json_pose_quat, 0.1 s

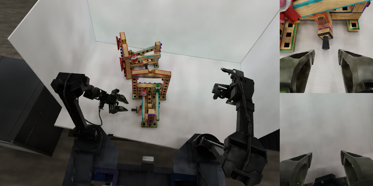R 221 -356 256, 19 -5 -98, -33 -94 -2, 55. L 228 135 86, 3 -71 -71, -100 -4 0, 41. Camera -197 31 996, 50 3 -87, 7 -100 1
{"right": {"position": [0.221, -0.356, 0.256], "rotation": [0.009, 0.981, -0.168, 0.100], "gripper": 0.055}, "left": {"position": [0.228, 0.135, 0.086], "rotation": [0.266, 0.667, -0.639, 0.275], "gripper": 0.041}}

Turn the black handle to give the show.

{"right": {"position": [0.220, -0.359, 0.252], "rotation": [0.013, 0.981, -0.167, 0.095], "gripper": 0.056}, "left": {"position": [0.219, 0.134, 0.076], "rotation": [0.272, 0.671, -0.637, 0.265], "gripper": 0.040}}
